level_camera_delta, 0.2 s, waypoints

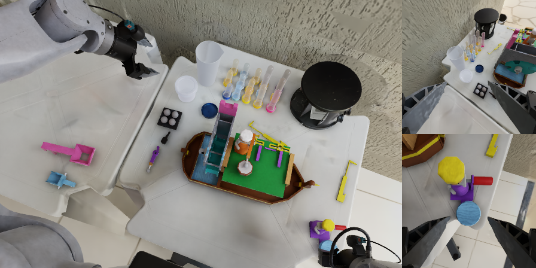R 375 852 -3, 3 96 27, 100 0 -10, 71. L -134 608 474, 55 79 27, 25 15 -96, 82. Camera 897, 0 92 39, 100 0 0

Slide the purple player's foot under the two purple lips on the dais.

R499515504500500501499 L500499501500500500501
